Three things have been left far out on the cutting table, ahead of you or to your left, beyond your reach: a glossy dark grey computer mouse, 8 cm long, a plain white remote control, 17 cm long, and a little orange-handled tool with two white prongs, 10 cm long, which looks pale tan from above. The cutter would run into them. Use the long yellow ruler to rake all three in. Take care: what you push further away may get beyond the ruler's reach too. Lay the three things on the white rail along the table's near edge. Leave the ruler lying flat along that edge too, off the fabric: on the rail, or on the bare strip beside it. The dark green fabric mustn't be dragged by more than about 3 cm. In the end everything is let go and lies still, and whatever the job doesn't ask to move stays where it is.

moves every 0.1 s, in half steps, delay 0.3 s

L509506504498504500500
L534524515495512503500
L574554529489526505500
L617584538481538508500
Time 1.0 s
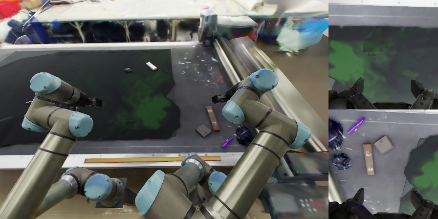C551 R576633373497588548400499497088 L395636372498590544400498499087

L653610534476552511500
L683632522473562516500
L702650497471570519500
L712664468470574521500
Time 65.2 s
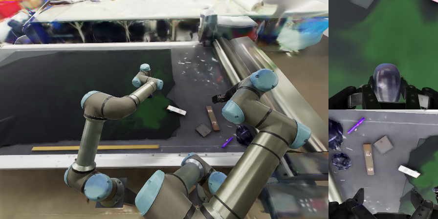C551 R576634373497588548400499497088 L458723473500600500496500400049

L224498456498498500490
L180496422
L284498439
L271500409
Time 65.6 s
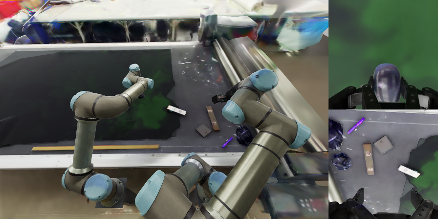C551 R576634373497588548400499497088 L431722471500600500496500400049

L242504366500498500490
L266504375
L282502347
L277508301
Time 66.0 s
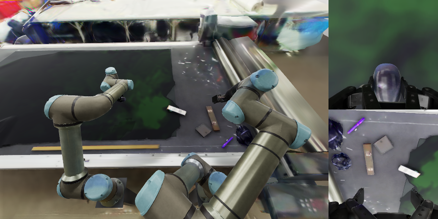C551 R576634373497588548400499497088 L385722457500600499496499400049

L298508317
L332508303500498500490
L345512270
L363514286
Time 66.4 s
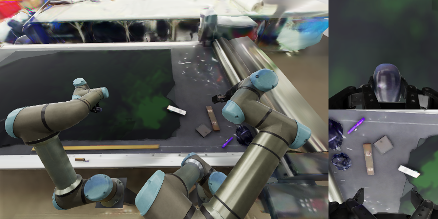C551 R576634373497588548400499497088 L341722425500600499497499400049

L398512293502498500490
L419516278
L431514296
L461512322500498500490
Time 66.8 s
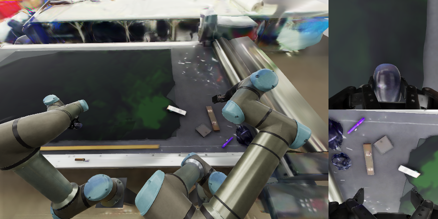C551 R576634373497588548400499497088 L316724390500600500498500400049

L477516327
L480520285
L495516344
L504510405
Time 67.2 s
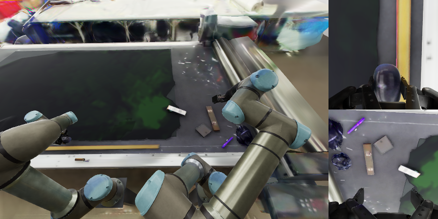C551 R576634373497588548400499497088 L305726355500600500499500400049

L503506458
L502502489
hold
hold
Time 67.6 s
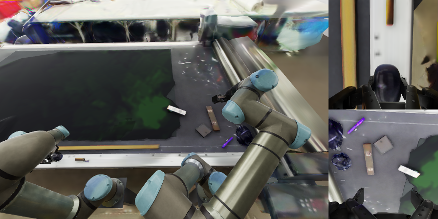C551 R576634373497588548400499497088 L304729328500600500500500400049

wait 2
L502516500
L502542500
L502554500
L502538500
L502514500
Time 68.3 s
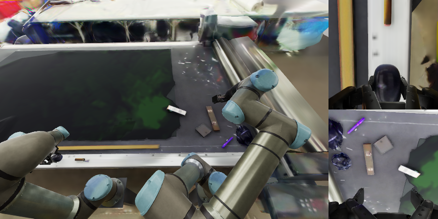C551 R576634373497588548400499497088 L304730328500600500500500400049

hold
hold
hold
hold
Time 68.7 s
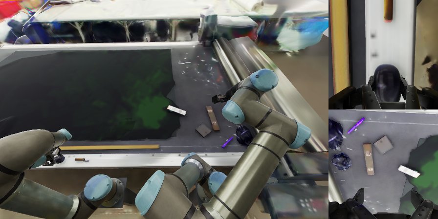C551 R576634373497588548400499497088 L304735328500600500500500400049

L500500500500498500524
L500500500500498500524
L500500500500500500524
L500500500500500500517
L500476500
L500450500
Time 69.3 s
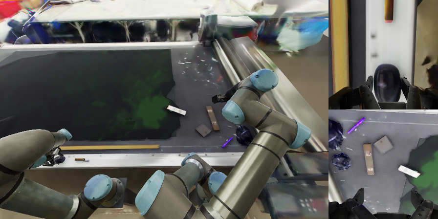C551 R576634373497588548400499497088 L304736328500600500501500400062

L499410513500500502514
L497390525500500502514
L497382552500500502514
L497388570
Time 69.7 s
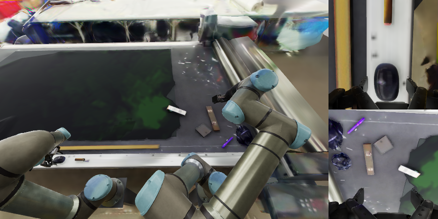C551 R576634373497588548400499497088 L304731328501600500501500400073

L498390574
L498388564
L499426535
L499466515
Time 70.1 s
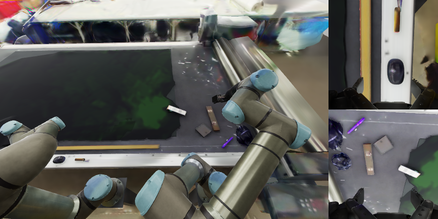C551 R576634373497588548400499497088 L304711337500600500501500400087

hold
hold
hold
hold
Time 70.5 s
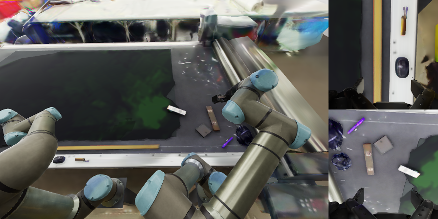C551 R576634373497588548400499497088 L304700343500600500501500400087

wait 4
R501502504500498500500
R502508518496492499500
R503516540491482498500
R501528563487474495500
R496542585484466493500
R486560605482458492500
R472580625479452490500
R452600637479448488500
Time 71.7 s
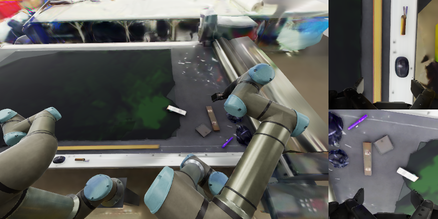C551 R577637381494590542401500486088 L304699343500600500501500400087

R429622642479444486500
R408640641478442484500
R385658631478442484500
R370668618480442484500
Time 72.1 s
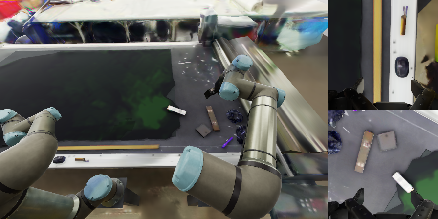C551 R571652403489595528410502457088 L304699343500600500501500400087

R360674598482444483500
R361670577484448485500
R367658556484456485500
R385636537487462488500
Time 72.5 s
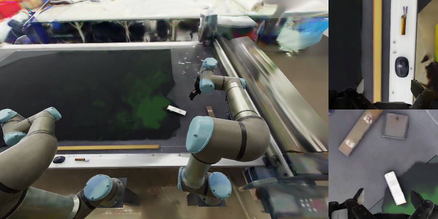C551 R550680426492599511431502428088 L304699343500600500501500400087

R411604522492472490500
R445566510497482495500
R474528504500492498500
R494508501
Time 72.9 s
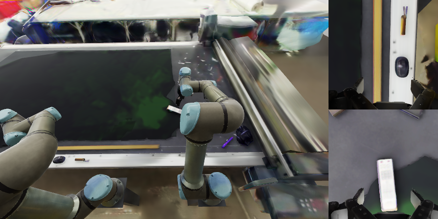C551 R527708435498600501453500412088 L304699343500600500501500400087

hold
hold
hold
hold
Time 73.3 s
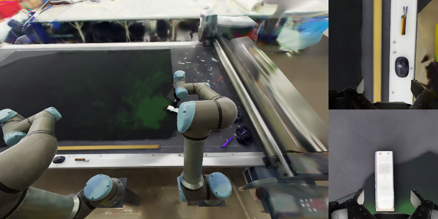C551 R522713436500600500459500409088 L304699343500600500501500400087

R499544506
R498626511500494500500
R497662507498492500500
R498610500498494500500
R500534498
hold
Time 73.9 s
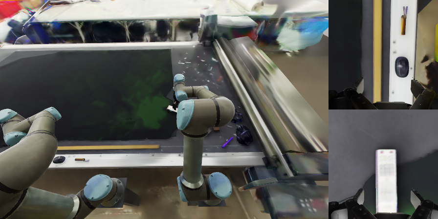C551 R522726437500600500460500408088 L304699343500600500501500400087

hold
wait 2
R500498502500500500460
R500498502500500500460
R500498500500500500460
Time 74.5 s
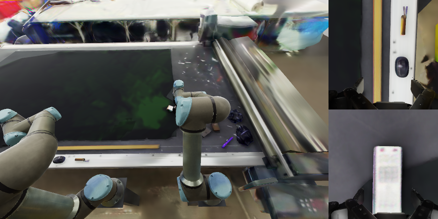C551 R522735437500600500462500408088 L304699343500600500501500400087

R500500500500500500460
R500500500500500500460
R500500500500500500460
R500486500500500500460
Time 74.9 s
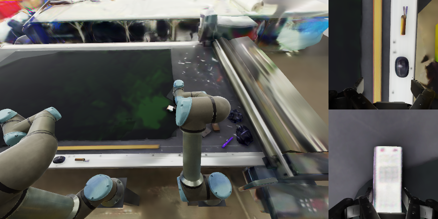C551 R522735437500600500461500408057 L304699343500600500501500400087

R500470500500500500460
R494438471
R487416439
R488436445
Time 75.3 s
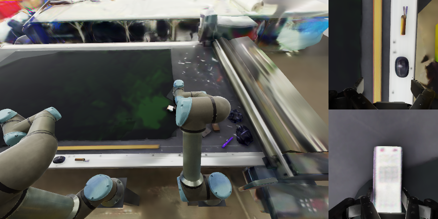C551 R522734437500600500461499408056 L304699343500600500501500400087

R493472475
hold
hold
R491500488
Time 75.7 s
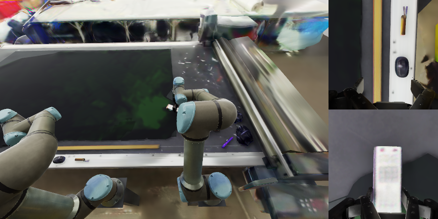C551 R521722430500600500461500408056 L304699343500600500501500400087

R469496453500494500490
R441490400500488500490
R417484346502480500490
R410486303502476500490
R413494269500474500490
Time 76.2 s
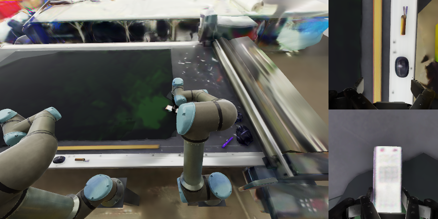C551 R518722425500600499463499407056 L304699343500600500501500400087

R429504247500472500490
R449514237500472500490
R471524244502472500490
R492532266500474500490
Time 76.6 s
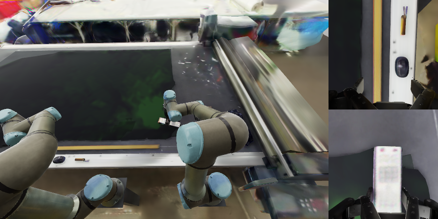C551 R503720389500600500477500403056 L304699343500600500501500400087

R506534302500478500490
R514530348500482500490
R512522405502490500490
R507510458
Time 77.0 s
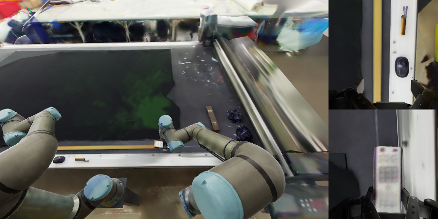C551 R498725344500600500494500400056 L304699343500600500501500400087

R502502489
hold
hold
hold
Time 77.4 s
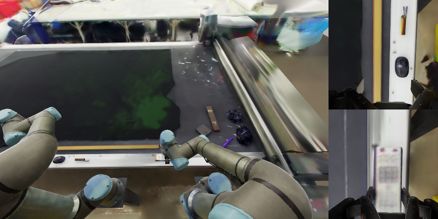C551 R499728328500600500500500400056 L304699343500600500501500400087

R500514500
R500540500
R500552500
R502536498
R502512500
hold
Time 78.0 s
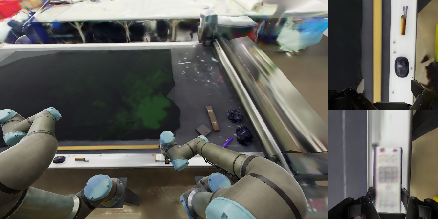C551 R499732328500600501500501400056 L304699343500600500501500400087

hold
hold
R500502498498500500524
R500502498498500500524
R500502498500500500524
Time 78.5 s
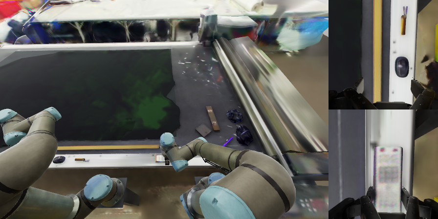C551 R499735328500600500500500400056 L304699343500600500501500400087

R500500502500500500520
R500474502500500500507
R500450500
R497410513502500500508
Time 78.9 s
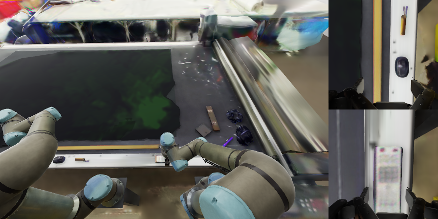C551 R499735328500600500500500400076 L304699343500600500501500400087

R499394525502500500508
R499384553502500500508
R499392572
R498394574
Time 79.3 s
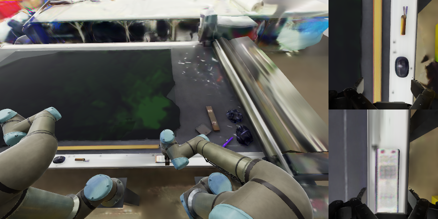C551 R499725329500600500500500400083 L304699343500600500501500400087

R499390564
R499428535
R499468516
hold
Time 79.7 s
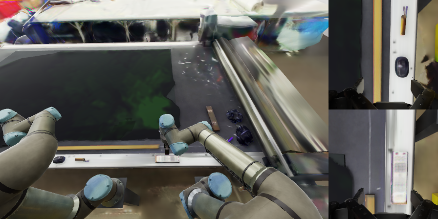C551 R499705340501600500500500400087 L304699343500600500501500400087

hold
hold
hold
hold
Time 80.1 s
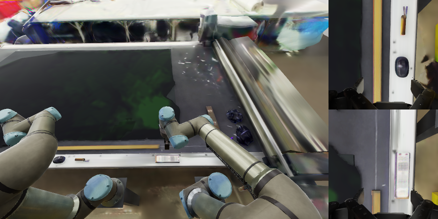C551 R499699343500600500500500400087 L304699343500600500501500400087

hold
hold
hold
hold
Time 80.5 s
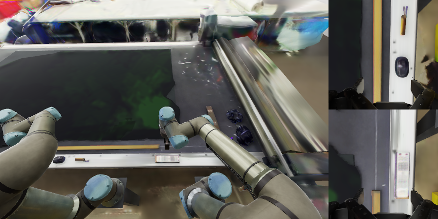C551 R499699343500600500500500400087 L304699343500600500501500400087

hold
hold
hold
hold
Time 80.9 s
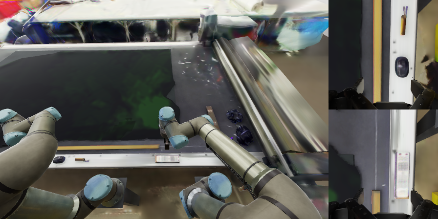C551 R499699343500600500500500400087 L304699343500600500501500400087

done
